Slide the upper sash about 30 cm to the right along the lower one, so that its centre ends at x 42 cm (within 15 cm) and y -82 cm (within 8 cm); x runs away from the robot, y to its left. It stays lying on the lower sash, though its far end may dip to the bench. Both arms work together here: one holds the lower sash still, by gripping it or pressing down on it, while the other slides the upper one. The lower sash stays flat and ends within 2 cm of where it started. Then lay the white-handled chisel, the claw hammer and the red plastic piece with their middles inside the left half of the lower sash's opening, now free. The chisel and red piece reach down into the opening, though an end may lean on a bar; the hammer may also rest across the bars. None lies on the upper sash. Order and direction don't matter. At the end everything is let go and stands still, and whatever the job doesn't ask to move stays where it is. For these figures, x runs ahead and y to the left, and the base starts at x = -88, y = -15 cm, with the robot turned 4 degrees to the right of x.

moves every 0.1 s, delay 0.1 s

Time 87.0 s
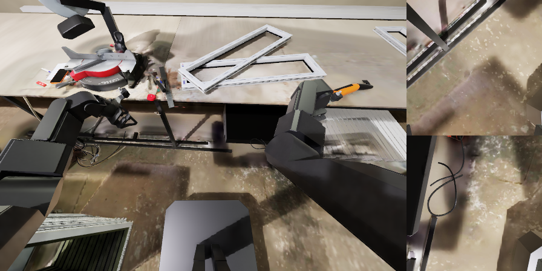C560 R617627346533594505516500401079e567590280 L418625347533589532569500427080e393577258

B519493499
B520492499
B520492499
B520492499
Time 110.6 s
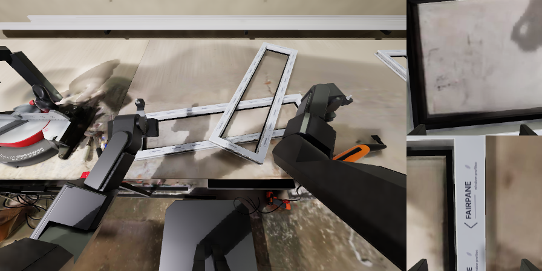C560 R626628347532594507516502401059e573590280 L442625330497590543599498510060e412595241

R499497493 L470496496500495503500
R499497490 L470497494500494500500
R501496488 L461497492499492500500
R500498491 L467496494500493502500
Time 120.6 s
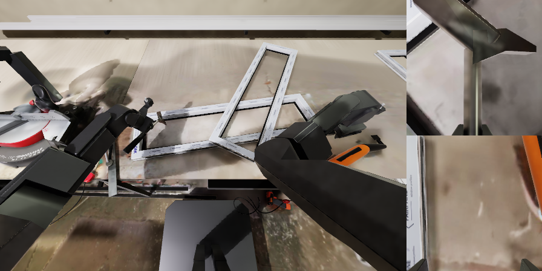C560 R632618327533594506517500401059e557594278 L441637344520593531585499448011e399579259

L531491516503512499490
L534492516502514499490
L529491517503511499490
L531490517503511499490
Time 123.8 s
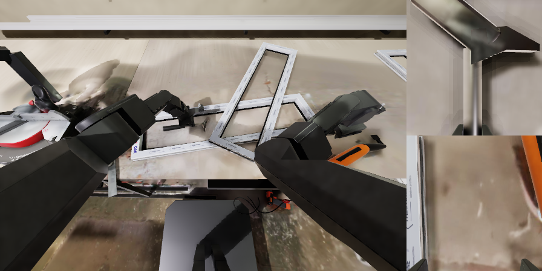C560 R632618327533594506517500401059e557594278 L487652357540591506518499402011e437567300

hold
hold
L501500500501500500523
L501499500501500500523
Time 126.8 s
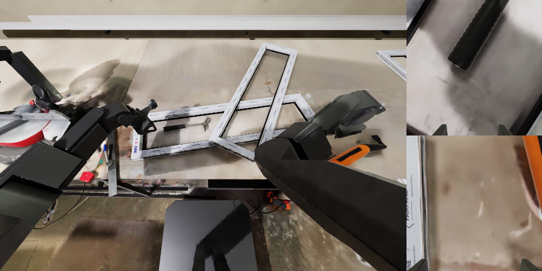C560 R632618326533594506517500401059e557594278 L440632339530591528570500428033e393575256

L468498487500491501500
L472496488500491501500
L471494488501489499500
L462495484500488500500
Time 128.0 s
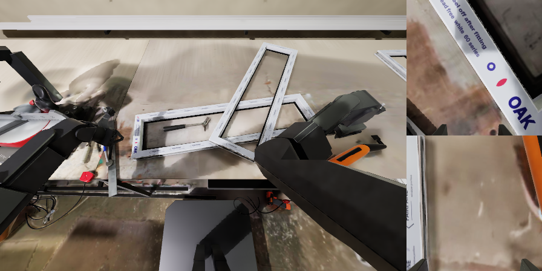C560 R632618327533594506517500401059e557594278 L407630325516592537592499462033e382567234

L468496489500490502500e495494483
L474496489500492500500
L469495488501490500500
L459494485500487501500
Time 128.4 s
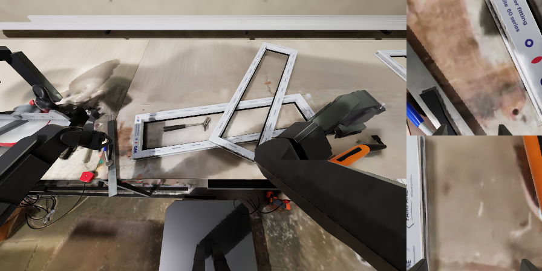C560 R632618326533594506517500401059e557594278 L394629320510591540597500478033e380564227

L470496488499491501500
L471496490500491501500
L466496488500488500500
L459496484499487501500
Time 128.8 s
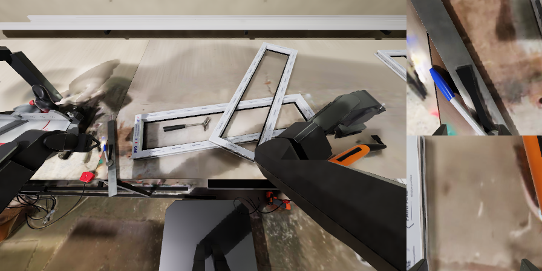C560 R632618327533594506517500401059e557594278 L386627316505591541599499489033e378561222

L468497488500490501500
L468497489500490501500
L466498487500489500500
L461498486499488501500
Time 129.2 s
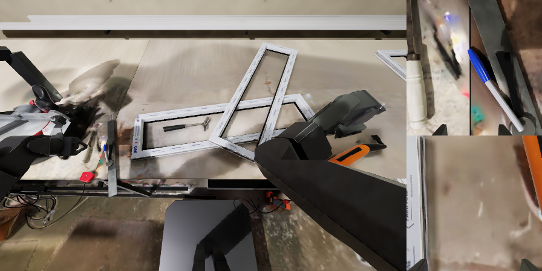C560 R632618327533594506517500401059e557594278 L373626311499591542600499505033e377558217

L467498488499490501500
L477504495500494501500
L483510499500496501500
L486512501
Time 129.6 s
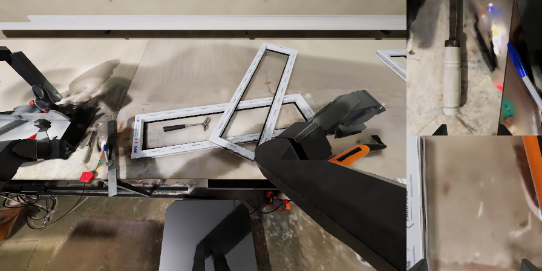C560 R632618327533594506517500401059e557594278 L364628308494591541599500515033e377557216

L490510504
L492508503
L495507501
L498507502
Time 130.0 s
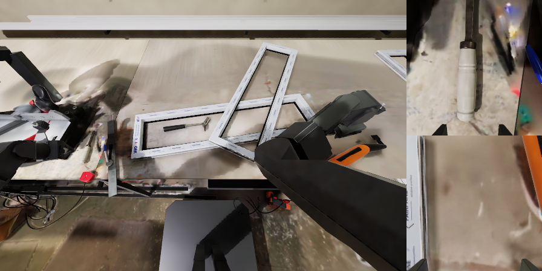C560 R632618327533594506517500401059e557594278 L360630309493591541599501515033e377558218

L500508504
L500510505
L500511504
L500507502
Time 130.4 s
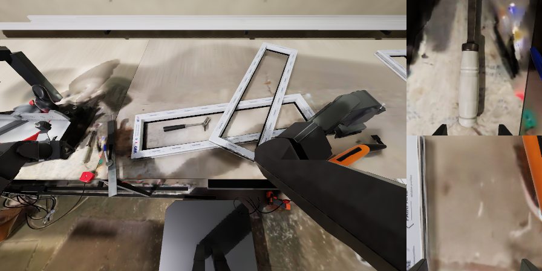C560 R632618327533594506517500401059e557594278 L360632310493591541599501515033e377559219

L501504501
L501502501
L501503501
L501502501
L501502501
L501502501
hold
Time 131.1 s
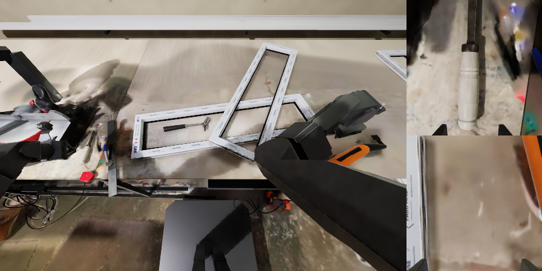C560 R632618327533594506517500401059e557594278 L360633310493591541599500515033e377560220

hold
hold
hold
L498511504499501500511
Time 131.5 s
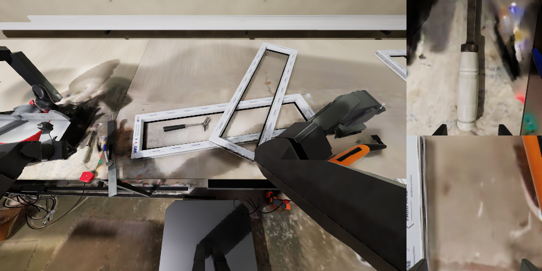C560 R632618327533594506517500401059e557594278 L360633310493591541599500516033e378560220

L496521507499502500511
L495529508499501499506
L494531504498501499500
L494525503
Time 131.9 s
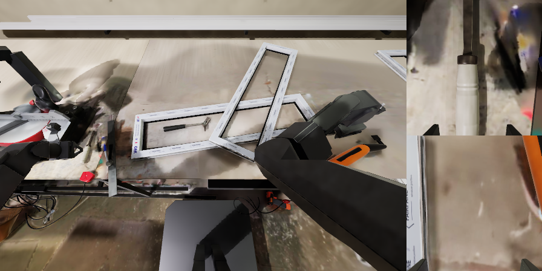C560 R632618327533594506517500401059e557594278 L359642314495591541599500511043e379564226

L494519502
L496515503
L498514503
L499510502
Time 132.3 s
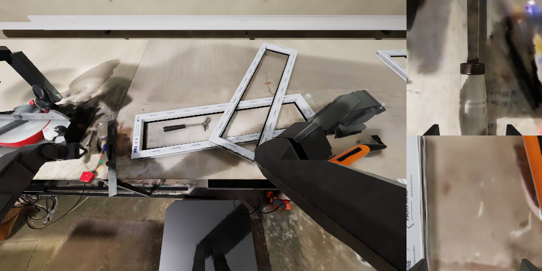C560 R632618327533594506517500401059e557594278 L358648316495591540599500512043e381566231

L499508501
L499507502
L500508503
L500508502
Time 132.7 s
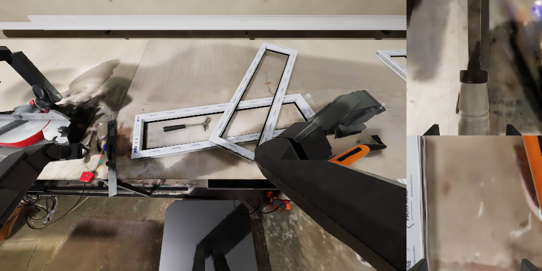C560 R632618327533594506517500401059e557594278 L358651317495591540599500512043e382568234

L499507501
L499506501
L499504500
L501502499
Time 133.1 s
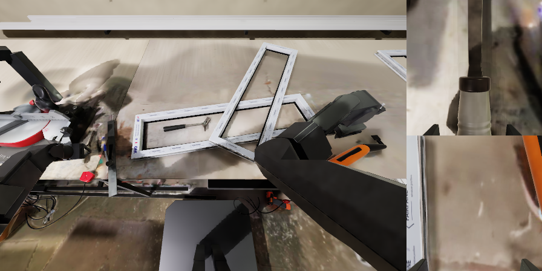C560 R632618327533594506517500401059e557594278 L357653318495592540599500512043e383569236

hold
hold
hold
L500500500500501500460
L500501499500501500460
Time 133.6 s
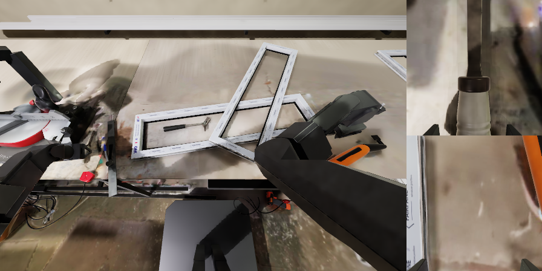C560 R632618327533594506517500401059e557594278 L357653318495592540599500512036e383569237

L499500499500500500472
L499500499500500500479
L499500500500500500479
L499500499500500500479
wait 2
L499493500
L499486500
L503475500500502500490
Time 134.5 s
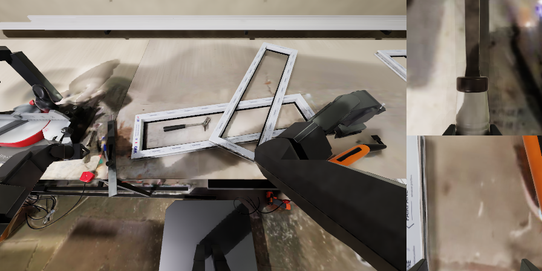C560 R632618327533594506517500401059e557594278 L359653318496592539599499512022e382568235

L504463502501503501490
L516454509502510502490
L534454514503518501490
L542467514503519500490
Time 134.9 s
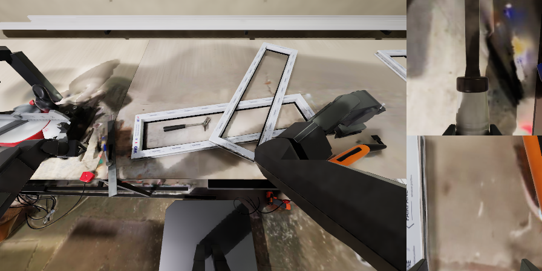C560 R632618327533594506517500401059e557594278 L366641318500593538600500500022e380565231

L539479511503516500490
L535486507501514501490
L536493505500514501490
L537496507501515501490
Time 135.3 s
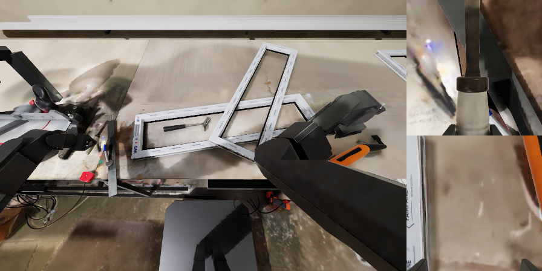C560 R632618327533594506517500401059e557594278 L379636322508592539598499483022e379563231

L537497508501514500490
L539494513502514500490
L543495514502514499490
L545498512501514499490
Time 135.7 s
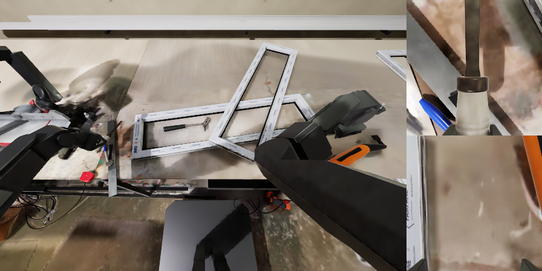C560 R632618327533594506517500401059e557594278 L393636324515592536593500462022e380565234

L543498511501514499490
L543497512502514499490
L542496513502514499490
L544497512502514498490
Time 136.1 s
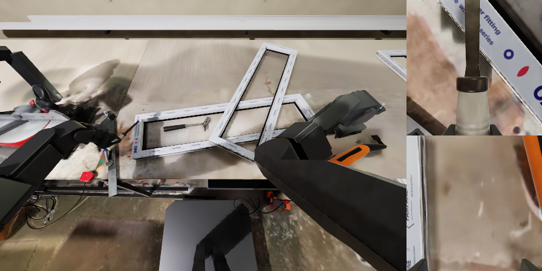C560 R632618327533594506517500401059e557594278 L408637327522592532584499445022e383568240

L542497512502514499490e513513516
L542497511501514499490
L543496512502513499490
L541496512502513499490
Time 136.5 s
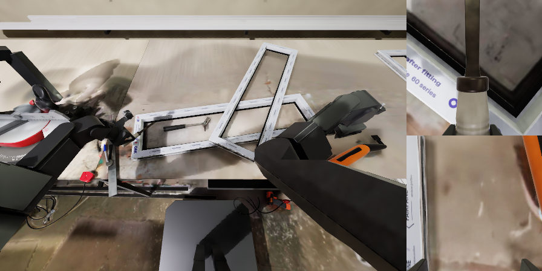C560 R632618327533594506517500401059e557594278 L421637329527592528573499432022e387572245

L541496511502513499490
L541497511502513499490
L542498510501514499490
L540499511501513500490
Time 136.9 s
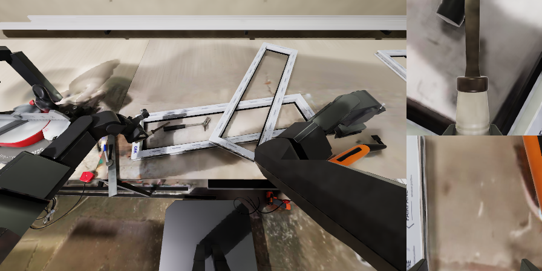C560 R632618327533594506517500401059e557594278 L438637332533592522557500418022e393575254

L539498512501512499490
L539499510500513499490
L538500510500513500490
L537504511501513500490
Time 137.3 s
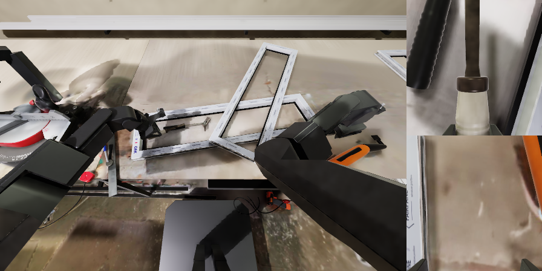C560 R632618327533594506517500401059e557594278 L451637335536592516543499410022e398577262

L537509510501514500490
L531510508500511499490
L518515506500508499490
L505520504500507500490
